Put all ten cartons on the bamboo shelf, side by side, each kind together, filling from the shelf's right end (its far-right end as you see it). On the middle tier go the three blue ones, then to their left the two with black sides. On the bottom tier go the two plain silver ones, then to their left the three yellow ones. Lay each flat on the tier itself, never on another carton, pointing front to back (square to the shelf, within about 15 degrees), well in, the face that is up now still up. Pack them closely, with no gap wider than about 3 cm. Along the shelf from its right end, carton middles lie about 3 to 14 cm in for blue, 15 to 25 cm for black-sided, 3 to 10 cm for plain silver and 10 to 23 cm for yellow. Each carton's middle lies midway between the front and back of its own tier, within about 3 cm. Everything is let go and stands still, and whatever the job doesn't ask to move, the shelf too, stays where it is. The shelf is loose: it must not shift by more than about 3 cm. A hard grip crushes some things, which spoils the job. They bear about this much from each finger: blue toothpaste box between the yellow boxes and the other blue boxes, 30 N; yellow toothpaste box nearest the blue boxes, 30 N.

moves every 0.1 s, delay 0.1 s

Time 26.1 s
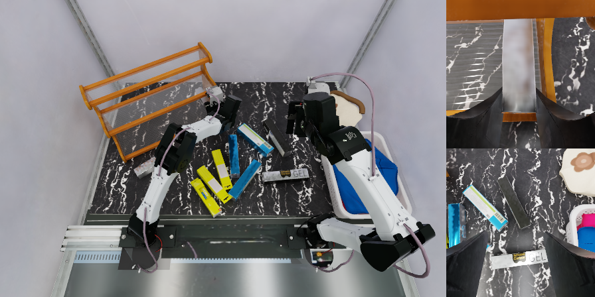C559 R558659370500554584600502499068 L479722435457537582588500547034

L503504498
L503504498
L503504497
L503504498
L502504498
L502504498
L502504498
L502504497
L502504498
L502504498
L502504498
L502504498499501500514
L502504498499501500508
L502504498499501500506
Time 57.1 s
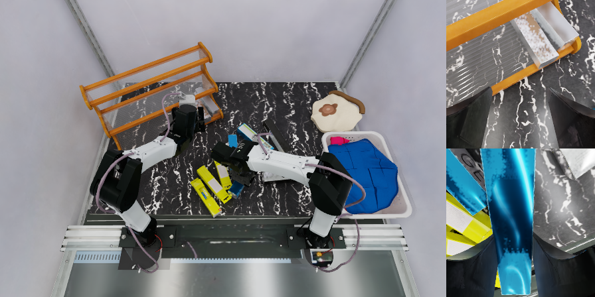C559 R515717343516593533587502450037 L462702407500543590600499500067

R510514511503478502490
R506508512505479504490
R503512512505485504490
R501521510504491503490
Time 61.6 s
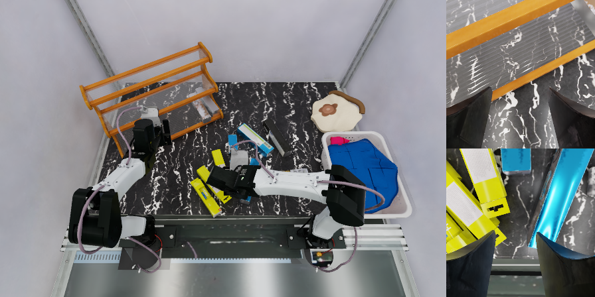C559 R505714334493581558600503508049 L430702392496543590600501504067

R451474474532467511509 L507499499500504499500
R450468473530468515509 L507499499501503499500
R457471477525473515508 L508499499501503498500
R464477480520478515500 L508499499500503498500
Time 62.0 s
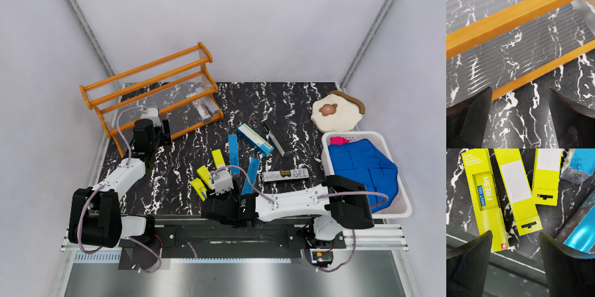C559 R492713324466564569590501544058 L430702392496543590600501504067

R480492488513487510500 L507499499500503498500
R491504493508493505500 L508499499500504498500
R496503496504497503500 L508499499501503498500
R496501497501498502500 L508499499501503498500
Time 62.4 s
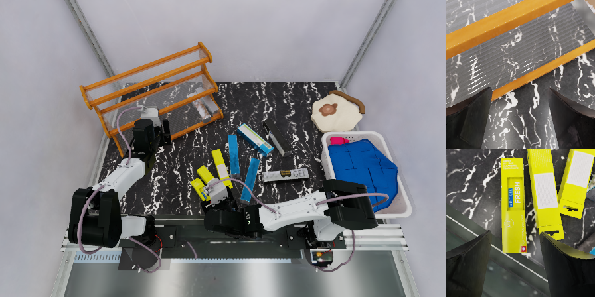C559 R486714321451553569582501557059 L430702392496543590600501504067

R498498496 L507499499501503498500
R499497496 L507499499501503498500
R499498496 L507499499501503499500
R499498496 L508499499501503498500
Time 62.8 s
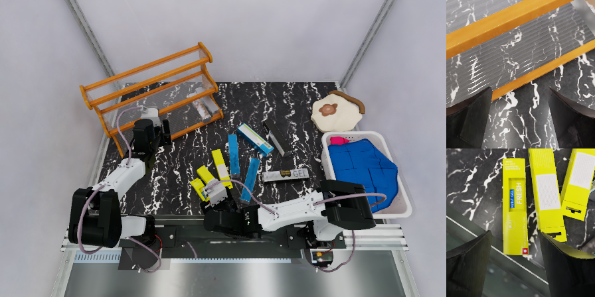C559 R486714321451553570582501557059 L430702392496543590600501504067

R500498496 L507499499501503498500
R500498495 L507499499501503498500
R500498495 L507499499501503498500
R500498495 L508499499501503498500
R500498496 L507499499501503498500
R500498496 L507499499501503499500
R500498496 L506498500501503499500
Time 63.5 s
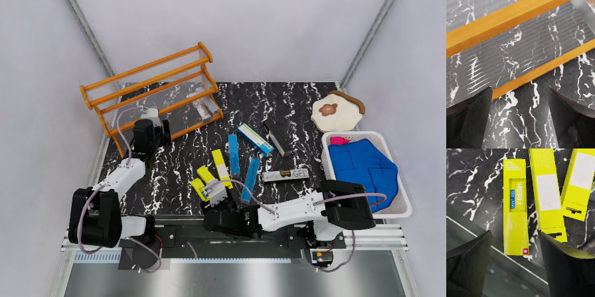C559 R485714321451552570582501557059 L430703392496544590600501504067

R500498496 L507498500501503499500
R500498496 L506498500501503499500
R499505494500500502500 L507498500501503498500
R499512493500501503500 L507498500501503498500
R501516495501501502500 L507498500501503499500
R503519498501502500500 L506498500501503499500
R501511502 L506498500501503499500
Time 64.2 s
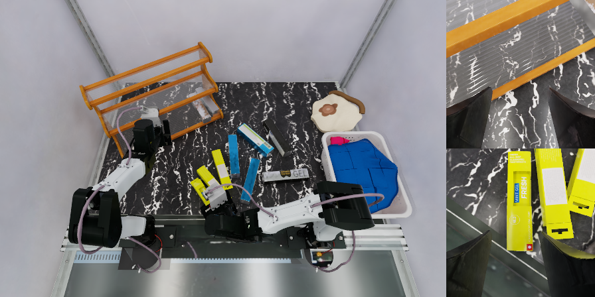C559 R485717319449552569581501559059 L430703392496544590600501503067

R498503504 L506498500501503499500
R497499504 L506498500501503499500
R498498504 L506498500501503499500
R499499504 L505498500
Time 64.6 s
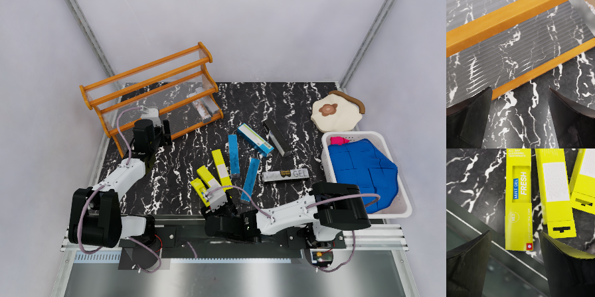C559 R485719319449552569581501559059 L430703392497544590600501503067

R499499504 L505498500
R499499504 L505498500
R500499504 L504498500
R500499504 L502498500
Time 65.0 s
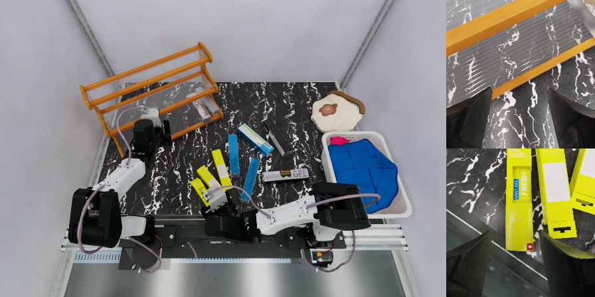C559 R485719319449552569581501559059 L431703392498544590600500502067

R500499504 L502498500
R500499504 L502498500
R500499504 L502498500
R500499504 L502499500
R500499503
R499499502
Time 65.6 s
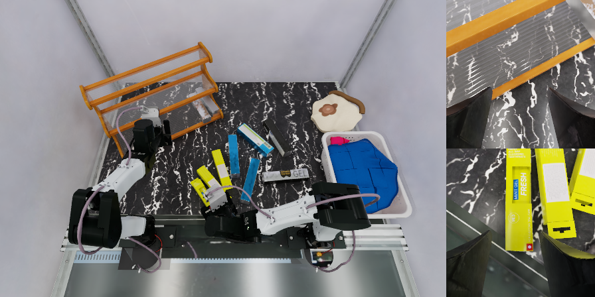C559 R485719319450552569581501559059 L431702392498544590600500502067

hold
R498499501
R498499501 L501498500
R498498501 L501498501
R498498500 L501498501
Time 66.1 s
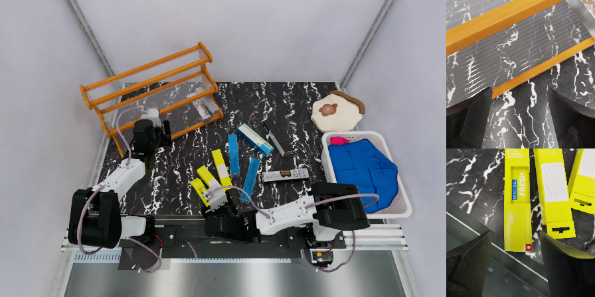C559 R486719319450552570581500558059 L431702391498544590600500502067

R498498500
R498498500
R498498501
R497508501498500502500
R496518502498500504500
R498526501498500503500
R501530501
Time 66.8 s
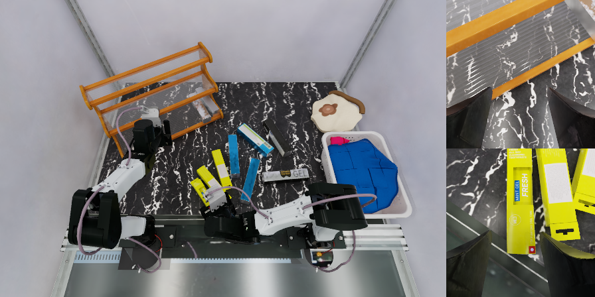C559 R485722319450551570582502558059 L431702392499543590600500501067

R502525501498500500500
R501518500498500500500
R501511500
R501507500
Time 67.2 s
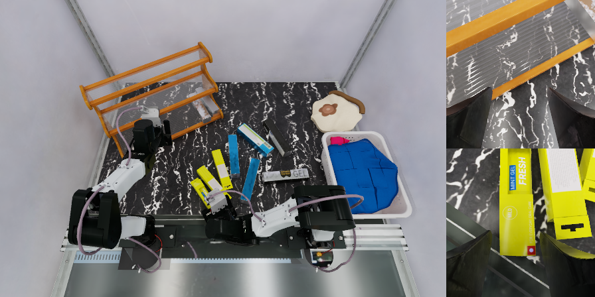C559 R485729319450552570582501557059 L431702392499543590600500501067

R501504500499499500491
R500502499499499500491
R501502499499499500482
R502503499499499499482
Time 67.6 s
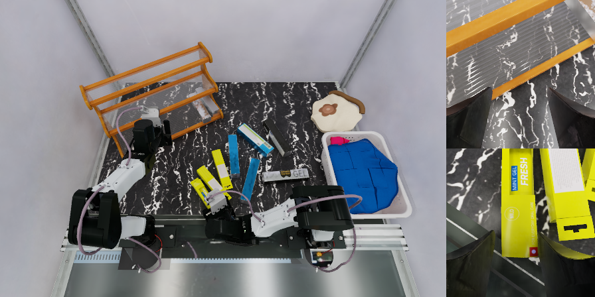C559 R485729319450551570582502557049 L431702392499543590600500501067

R501488500500500500482
R499474500501501501482
R501463499501501501482
R501453498501501502491
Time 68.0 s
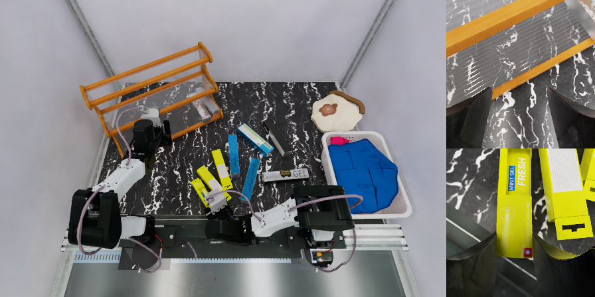C559 R485728319451552570582500557038 L431702392499543590600500501067

R500444501501501504491
R500442503501501504491
R494448517501499505490
R488454531501498506490
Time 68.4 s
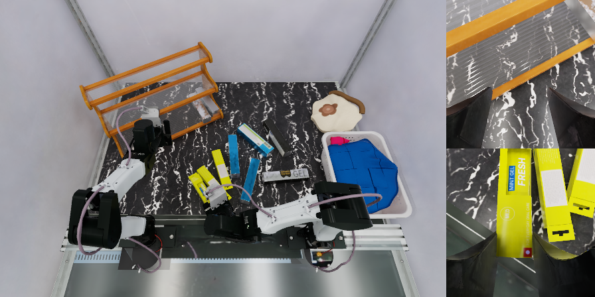C559 R484715320449550570582504557038 L431702392499543590600500501067

R487468554501498504490
R486477570502498503490
R484478577502498504490
R481481578503497504490
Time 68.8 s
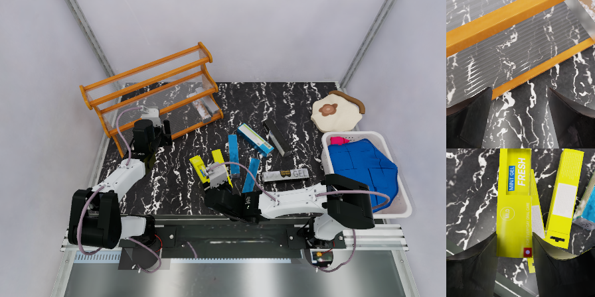C559 R484708337453549573585505552038 L431702392499543590600500501067

R481482577503497504490
R481482577504497505490
R482482568504497505490
R482482560504497506490
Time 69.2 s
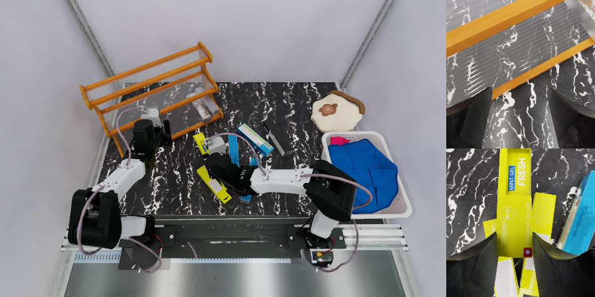C559 R484708363458550576589504546038 L431702392499543590600500501067

R481484542504496506490
R480484530504496506490
R487493514502495503490
R494500503500495500490
